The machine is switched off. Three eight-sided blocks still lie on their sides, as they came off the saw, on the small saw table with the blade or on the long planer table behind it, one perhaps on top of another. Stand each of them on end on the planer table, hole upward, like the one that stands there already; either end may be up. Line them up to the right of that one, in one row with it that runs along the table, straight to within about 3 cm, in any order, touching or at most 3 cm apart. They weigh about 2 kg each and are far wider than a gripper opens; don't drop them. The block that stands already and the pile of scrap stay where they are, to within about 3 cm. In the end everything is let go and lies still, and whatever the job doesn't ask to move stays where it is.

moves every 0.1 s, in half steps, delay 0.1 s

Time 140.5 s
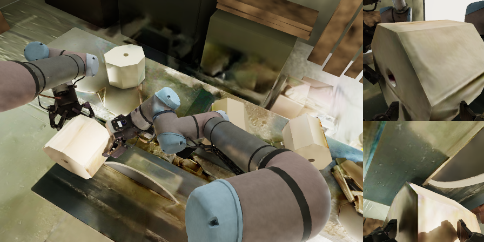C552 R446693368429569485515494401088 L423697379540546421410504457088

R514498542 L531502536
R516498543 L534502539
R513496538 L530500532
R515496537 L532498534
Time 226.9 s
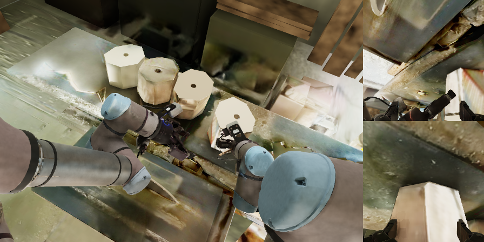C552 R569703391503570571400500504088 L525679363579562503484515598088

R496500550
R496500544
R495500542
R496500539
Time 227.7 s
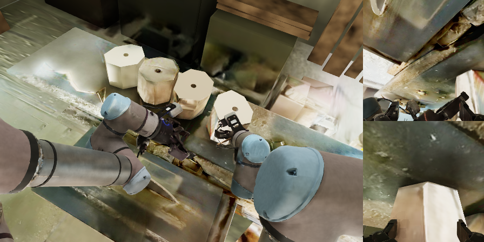C552 R568703401503570571400500504088 L525679363579561503485515598088

R497500528
R496500527
R497500524
R498500520
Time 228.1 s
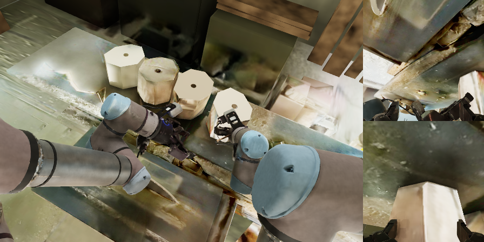C552 R568703404503570571400500504088 L525679363579561503484515598088

R497500518
R497500516
R496500514
R496498514
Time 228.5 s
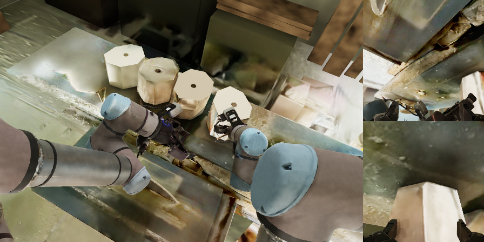C552 R568703406503570571400500504088 L525679363579561503484515598088

R498498513
R497498511
R497498511
R497500511
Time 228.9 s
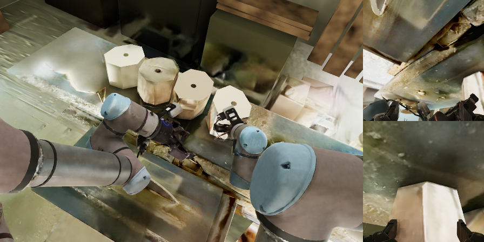C552 R568703408503570571400500504088 L525679363579561503484515598088

R497500509
R497500509
R497500509
R498500507
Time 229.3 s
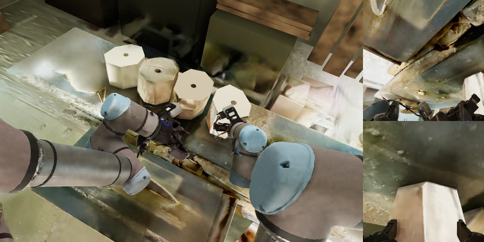C552 R568703409503570571400500504088 L525679363579561503484515598088

R498500507
R498500507
R499500509
R499500509
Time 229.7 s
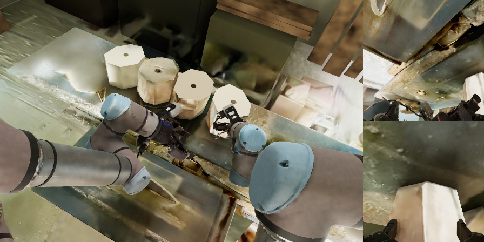C552 R568703410503570571400500504088 L525679363579561503484515598088

R497500509
R498498507
R497498505
R497498503
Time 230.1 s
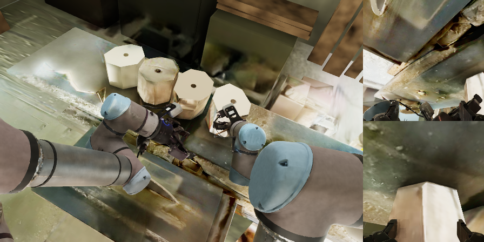C552 R568703411503570571400500504088 L525679363579561503484515598088

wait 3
R501498489
R503496478
R505492465
R509488457
R509488453
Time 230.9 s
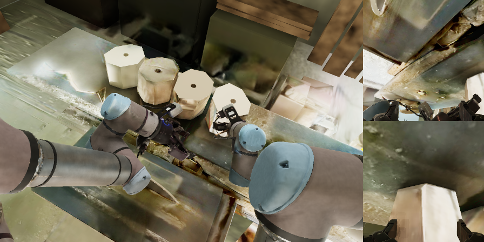C552 R568703408503570571400500504088 L525679363579561503484515598088

R509488453
R509490459
R510486461
R512482460
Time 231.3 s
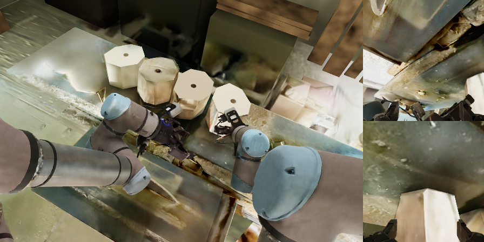C552 R569702403503570571400500504088 L525679363579561503484515598088

R514480460
R515476457
R516476459
R514476460
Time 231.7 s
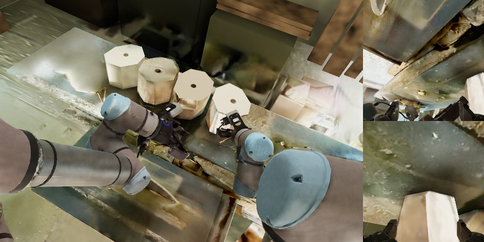C552 R570699398503570571400500504088 L525679363579561503484515598088

R513478464
R509484472
R512482473
R513480470
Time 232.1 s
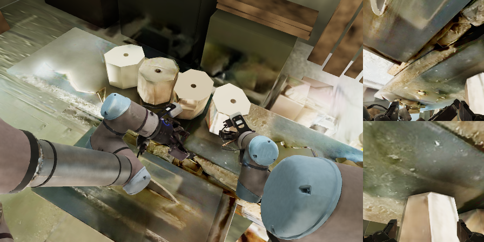C552 R571697395503570571400500504088 L525679363579561503484515598088

R516476467
R518472465
R517472463
R517470463
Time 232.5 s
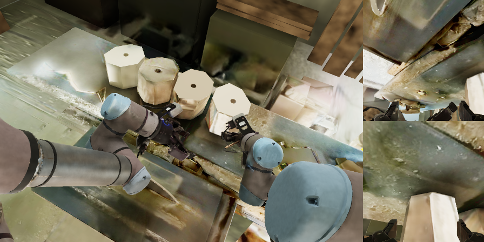C552 R573694391503570571400500504088 L525679363579561503484515598088

R514474466
R511482475
R507488483
R505494490
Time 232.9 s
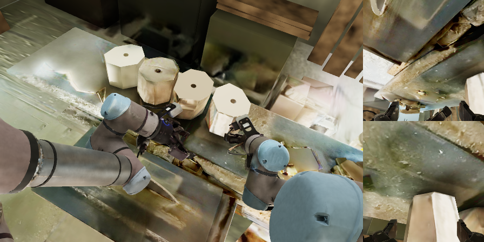C552 R574691388503570571400500504088 L525679363579561503484515598088

R504498494
R503500495
R503500497
R503500497
hold
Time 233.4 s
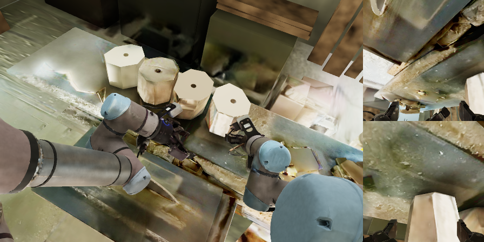C552 R574691387503570571400500504088 L525679363579561503484515598088

hold
hold
hold
hold
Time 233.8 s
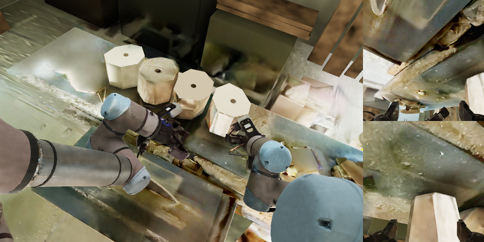C552 R575691387503570571400500504088 L525679363579561503484515598088

hold
hold
hold
hold
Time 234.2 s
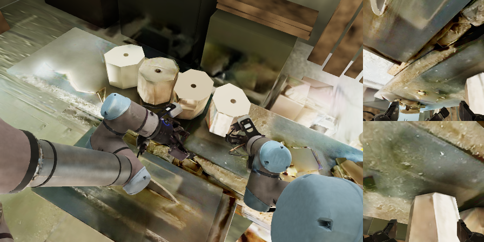C552 R575691387503570571400500504088 L525679363579562503484515598088

hold
hold
hold
hold
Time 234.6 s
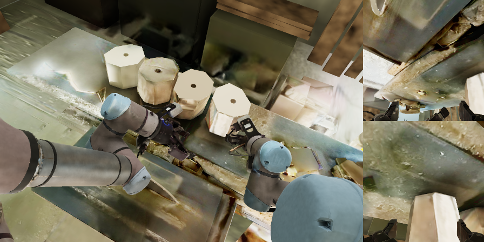C552 R575691387503570571400500504088 L525679363579562503484515598088

done
